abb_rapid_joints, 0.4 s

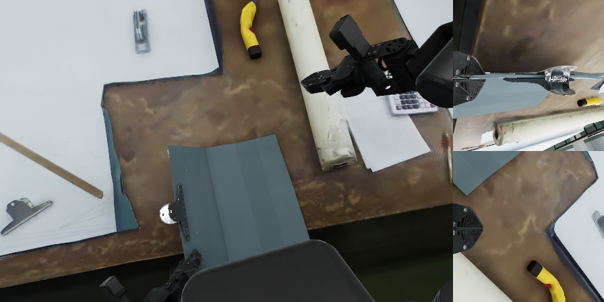R joints -60 -72 50 -114 -70 63 18, 500 -246 192, 39 43 -81, 73 -68 -1, 0. L joints 81 25 7 -148 62 20 -10, 140 104 79, 63 -61 -48, 2 -61 79, 4. Camera 153 23 859, 29 -5 -95, -17 -98 0
T_ROB_R: MoveAbsJ [-59.6,-71.6,50.2,-113.9,-69.7,62.6,17.9], vmax, fine, tool0;
T_ROB_R: g_MoveTo 0.0;
T_ROB_L: MoveAbsJ [80.6,25.3,7.4,-147.8,61.6,20.0,-10.4], vmax, fine, tool0;
T_ROB_L: g_MoveTo 4.3;

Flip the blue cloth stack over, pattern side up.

T_ROB_R: MoveAbsJ [-60.8,-79.0,48.4,-112.6,-67.9,59.2,26.4], vmax, fine, tool0;
T_ROB_L: MoveAbsJ [77.1,30.5,13.6,-159.5,66.2,29.5,6.7], vmax, fine, tool0;
T_ROB_L: g_MoveTo 0.0;
